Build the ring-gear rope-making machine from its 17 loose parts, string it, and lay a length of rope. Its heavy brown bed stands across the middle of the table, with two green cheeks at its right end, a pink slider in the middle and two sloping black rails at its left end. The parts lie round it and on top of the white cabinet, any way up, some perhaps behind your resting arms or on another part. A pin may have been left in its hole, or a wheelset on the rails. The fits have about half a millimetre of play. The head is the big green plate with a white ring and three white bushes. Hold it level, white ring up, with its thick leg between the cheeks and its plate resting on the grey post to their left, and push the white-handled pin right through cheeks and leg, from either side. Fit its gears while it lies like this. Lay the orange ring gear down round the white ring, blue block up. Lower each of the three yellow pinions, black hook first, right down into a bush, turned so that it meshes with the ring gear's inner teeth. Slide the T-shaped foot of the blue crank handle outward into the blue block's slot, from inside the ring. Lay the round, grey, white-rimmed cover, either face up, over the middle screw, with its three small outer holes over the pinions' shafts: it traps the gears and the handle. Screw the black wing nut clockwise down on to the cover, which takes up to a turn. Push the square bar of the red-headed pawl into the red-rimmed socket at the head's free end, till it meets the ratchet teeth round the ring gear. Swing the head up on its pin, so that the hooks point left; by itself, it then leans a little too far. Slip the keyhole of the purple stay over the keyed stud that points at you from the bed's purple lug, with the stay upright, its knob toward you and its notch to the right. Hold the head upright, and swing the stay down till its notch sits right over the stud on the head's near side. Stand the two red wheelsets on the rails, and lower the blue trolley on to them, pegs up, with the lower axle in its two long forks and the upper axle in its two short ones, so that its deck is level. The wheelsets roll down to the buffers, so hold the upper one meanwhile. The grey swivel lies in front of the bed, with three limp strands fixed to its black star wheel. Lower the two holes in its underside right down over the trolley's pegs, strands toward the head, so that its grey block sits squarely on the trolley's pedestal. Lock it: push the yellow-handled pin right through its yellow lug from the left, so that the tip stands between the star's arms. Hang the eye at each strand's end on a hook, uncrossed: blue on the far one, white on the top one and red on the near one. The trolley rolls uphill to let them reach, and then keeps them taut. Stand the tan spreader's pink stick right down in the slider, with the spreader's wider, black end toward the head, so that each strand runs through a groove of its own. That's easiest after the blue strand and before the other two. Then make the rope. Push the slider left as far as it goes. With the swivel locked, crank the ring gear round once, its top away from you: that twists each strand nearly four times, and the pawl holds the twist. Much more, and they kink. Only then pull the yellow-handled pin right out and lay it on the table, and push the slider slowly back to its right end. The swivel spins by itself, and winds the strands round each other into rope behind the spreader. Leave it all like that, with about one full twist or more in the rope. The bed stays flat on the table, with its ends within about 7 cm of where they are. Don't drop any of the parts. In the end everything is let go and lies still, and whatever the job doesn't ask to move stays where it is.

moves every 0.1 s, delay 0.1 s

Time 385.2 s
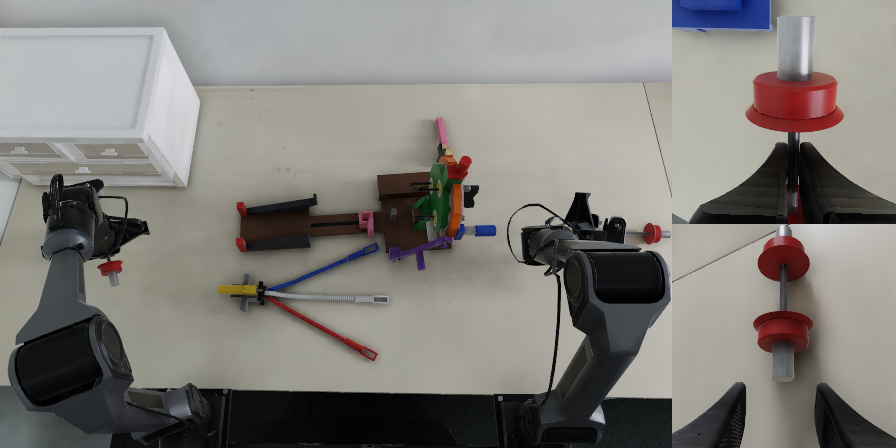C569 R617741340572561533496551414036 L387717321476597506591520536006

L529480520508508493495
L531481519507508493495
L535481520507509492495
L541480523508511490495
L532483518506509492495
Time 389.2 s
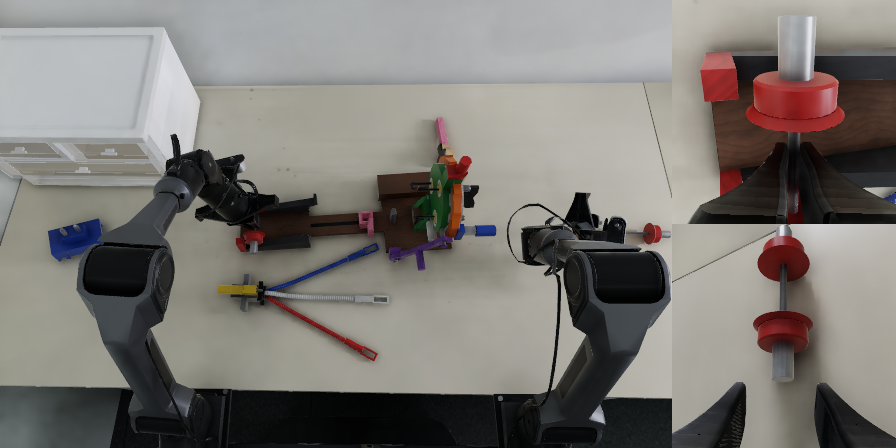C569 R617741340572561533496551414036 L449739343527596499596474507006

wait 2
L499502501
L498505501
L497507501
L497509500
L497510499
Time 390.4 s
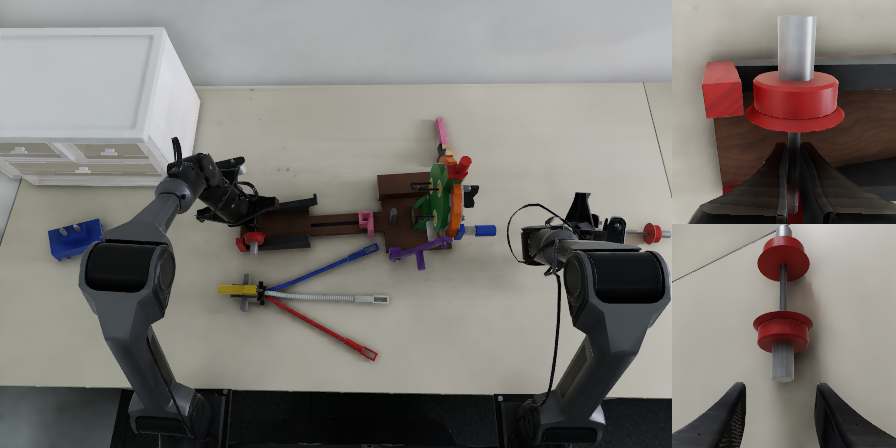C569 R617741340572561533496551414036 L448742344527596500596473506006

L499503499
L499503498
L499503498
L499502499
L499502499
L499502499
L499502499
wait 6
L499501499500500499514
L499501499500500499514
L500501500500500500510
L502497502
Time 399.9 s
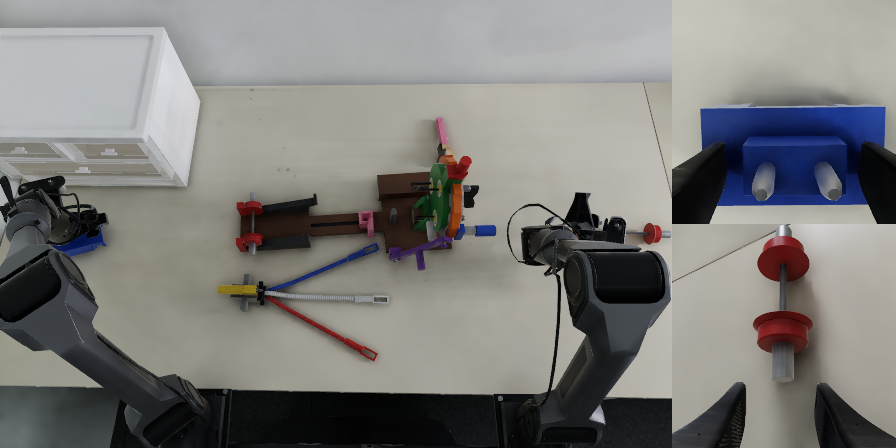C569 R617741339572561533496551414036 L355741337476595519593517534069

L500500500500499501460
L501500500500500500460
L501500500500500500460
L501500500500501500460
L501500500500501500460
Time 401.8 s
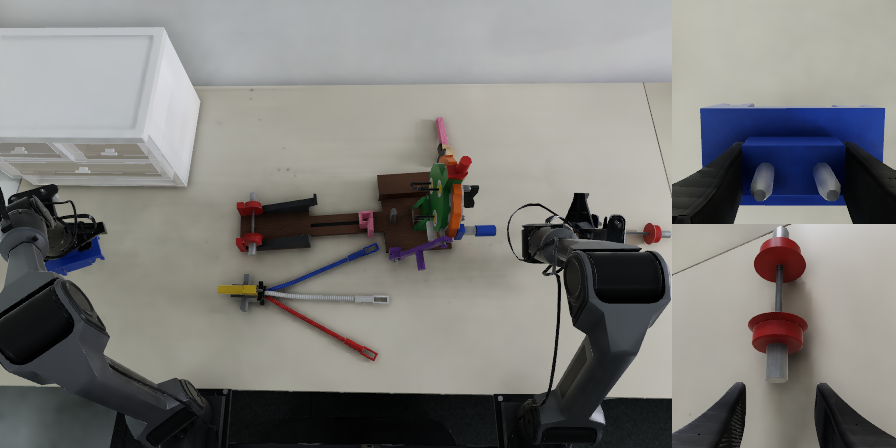C569 R618741339572562531497547412036 L363727324475596514590517541048

L529456512508496504490
L531457517509497504490
L531459518509497503490
L531460518509497503490
L531460518510497502490
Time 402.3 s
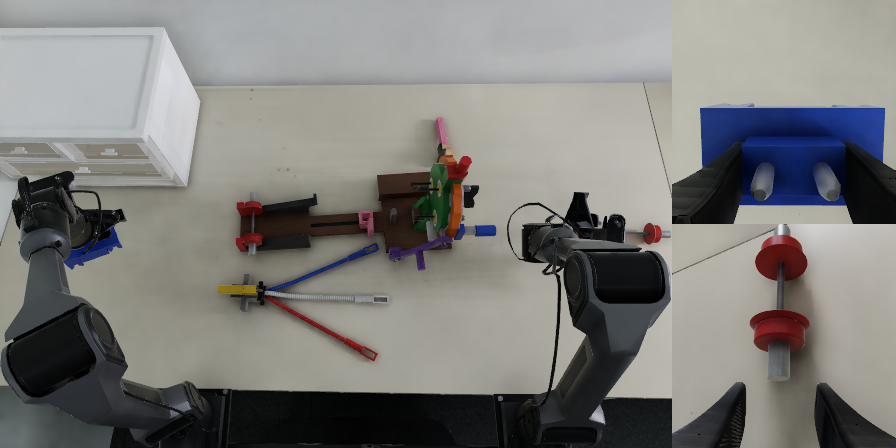C569 R617741339572563531497547412036 L377717327473595518588516544048

L531459518510497502490
L531457519511498502490
L532458519511498501490
L533458518512499501490
L534459517512499500490
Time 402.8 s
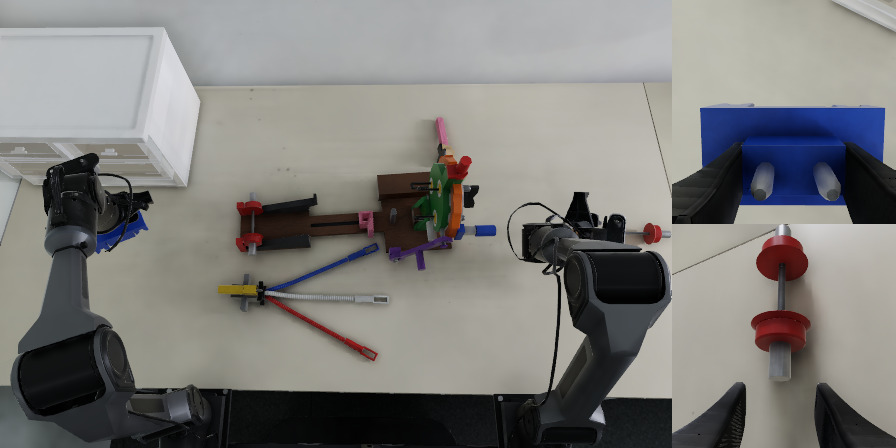C569 R617741339572563531497547412036 L392708332474594524588512547048

L522466513510499501490
L523468512509499500490
L528468512509500499490
L535466513509501499490
L525469512509501500490
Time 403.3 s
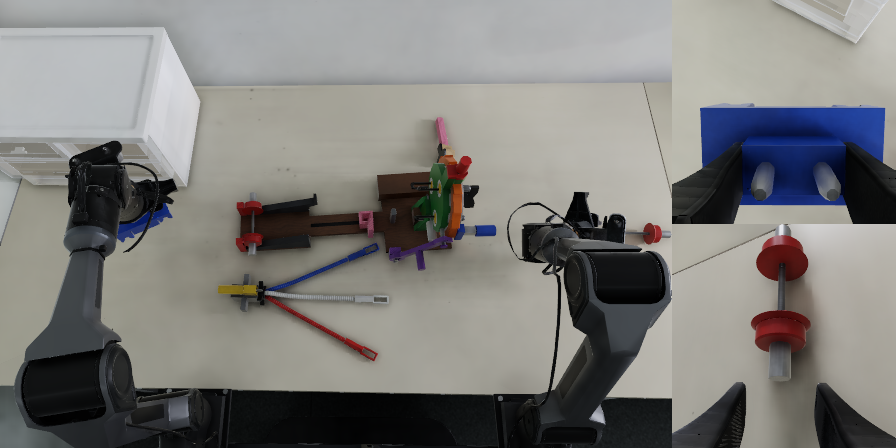C569 R617741339572563531497547412036 L405703336477593528588508547048

L526473512508503499490
L530476512507504498490
L537477512506505497490
L542483514505508497490
L543491515503510496490
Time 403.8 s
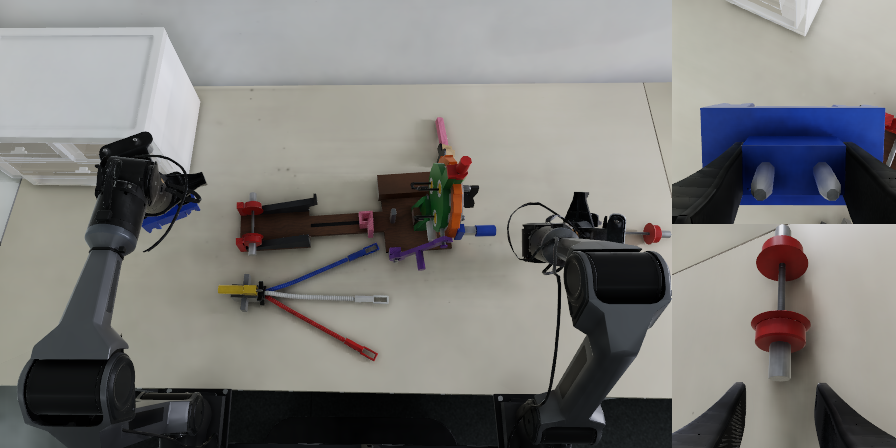C569 R617741339572563531497547412036 L418699338482593531591505540048

L542497515501511496490
L540503515500512497490
L538505515499513497490
L534505514500513497490
L524498514502509497490
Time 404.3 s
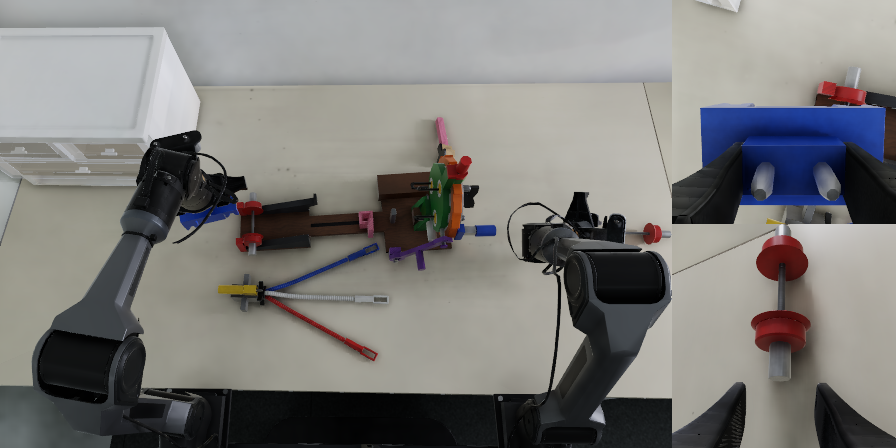C569 R617741339572563531497547412036 L434706341490596526597503525048

L521495513503507498490
L519493512504506498490
L519494511504506498490
L518493511504506497490
L516492510504505497490
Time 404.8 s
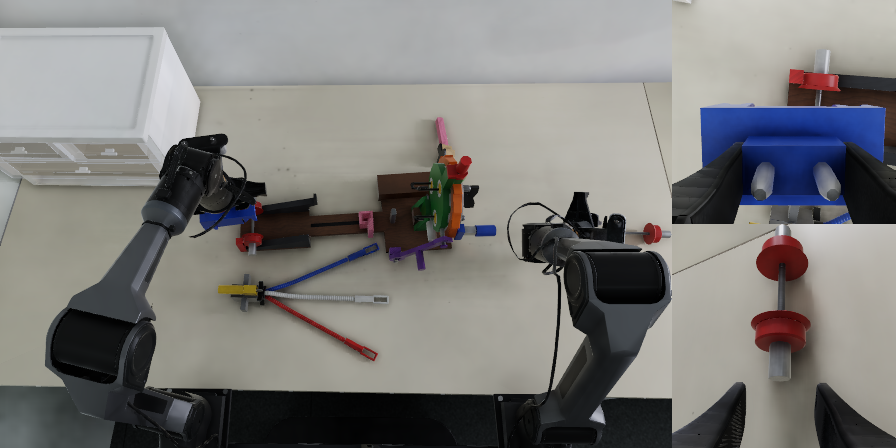C569 R617741339572563531497547412036 L441711342494597523599503514048

L514490510504504498490
L512489510504503498490
L512489511505503498490
L512489510505503498490
L511489510505503497490
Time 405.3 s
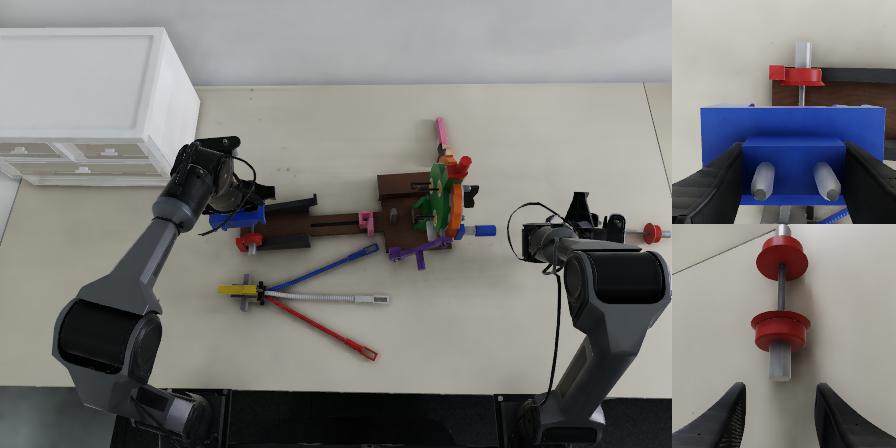C569 R617741339572563531497547412036 L445714342496598521600503509048

L509487510505502497490
L507486509505501498490
L505485509505500498490
L505484509505500498490
L504483509506499498490
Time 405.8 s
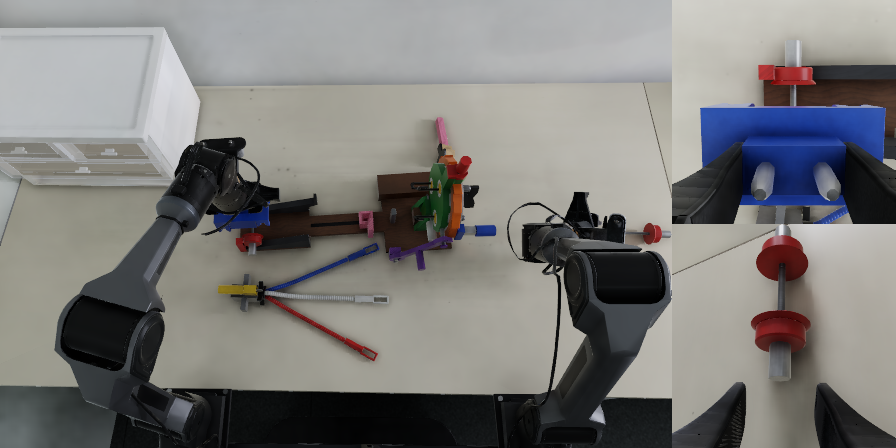C569 R617741339572563531497547412036 L446715342497598520600502506048

L504484509505499498490
L504486507504500498490
L502489504503500499490
L501493501
L500497499
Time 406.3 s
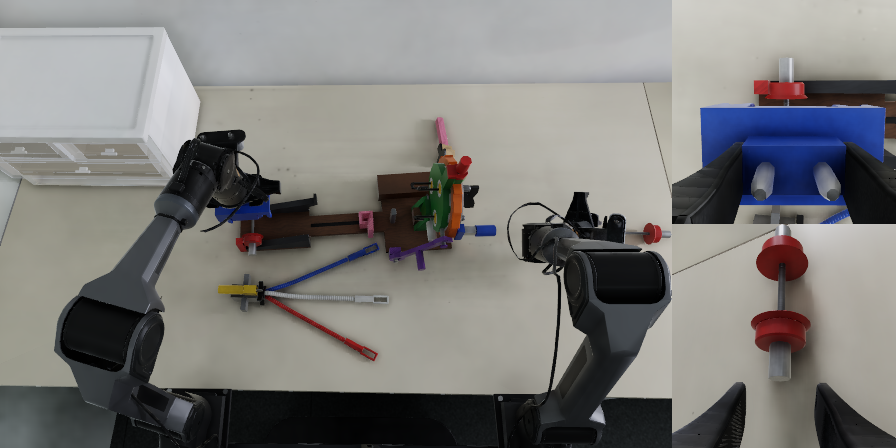C569 R617741339572563531497547412036 L447712345498597524600500507048

hold
hold
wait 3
R507505502
R512508505
R515511506
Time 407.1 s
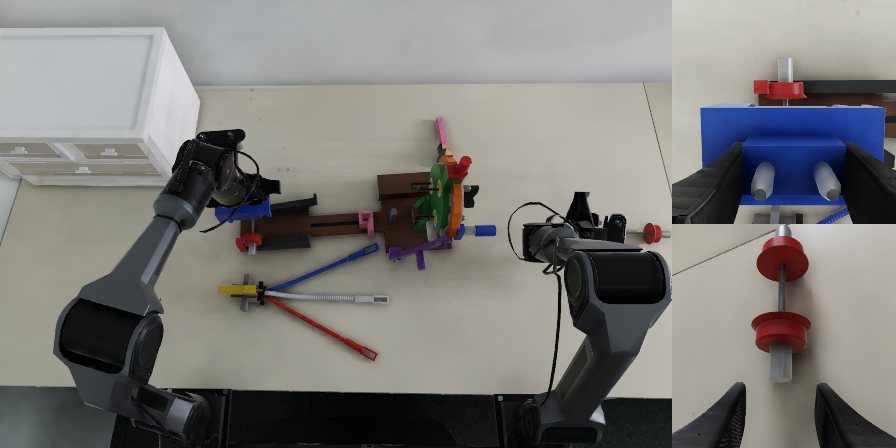C569 R618741340572563531497547412036 L447711345498597524600500506048

R510511504
R508511503
R507511503
R508511502
R508511502498500500500
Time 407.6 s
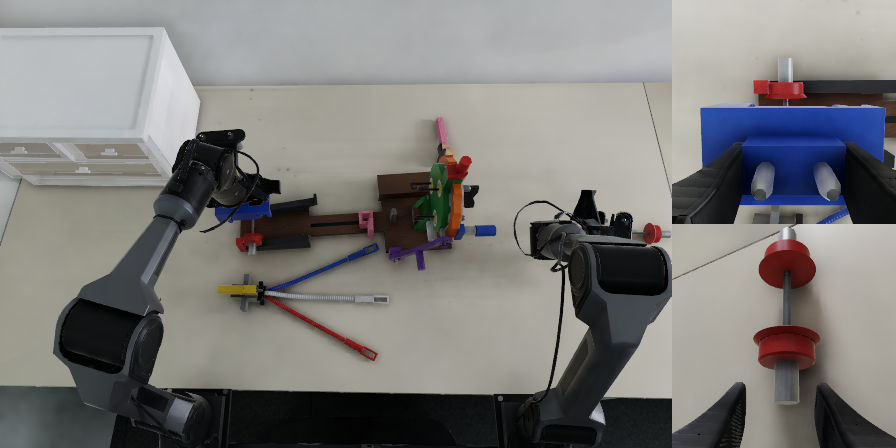C569 R622743341572562531497548412036 L447711345498597524600500507048

R507510502
R507510502
R507510501
R506509501
R504508500
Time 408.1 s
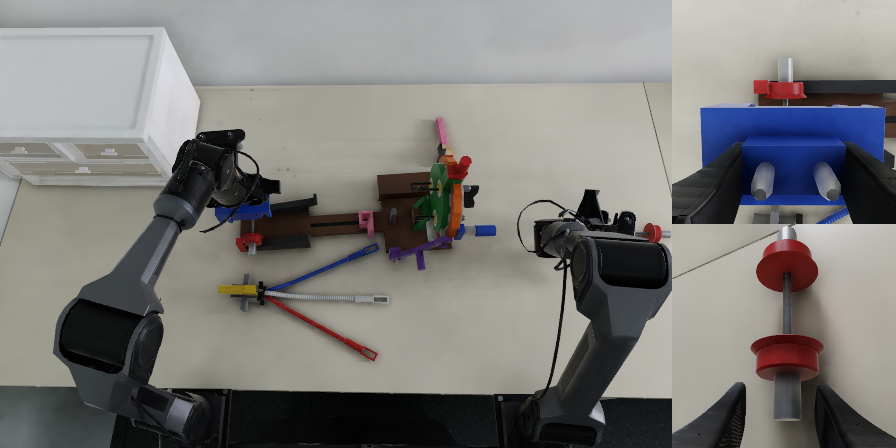C569 R624745342572563530496547412036 L447711345498597524600500507048

R502507500
R501506499
R501506499
R501506499
R501505499
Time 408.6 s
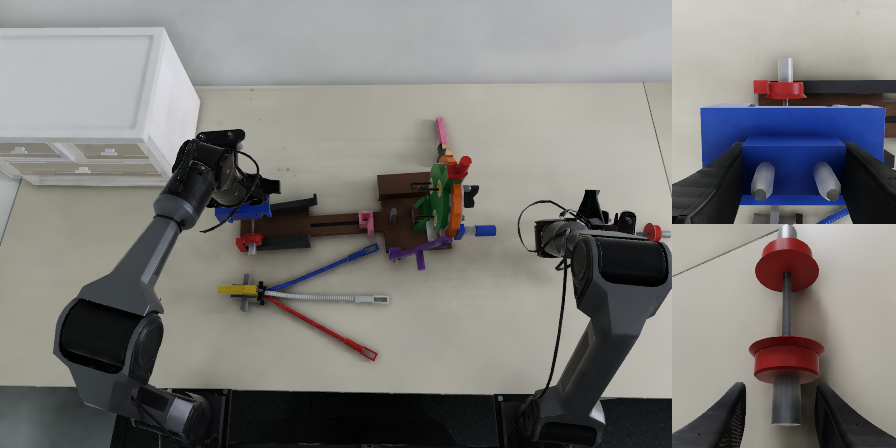C569 R625746343572563530496547412036 L447711345498597524600500507048

R501503499
R500501500
hold
hold
R500500500500500500464
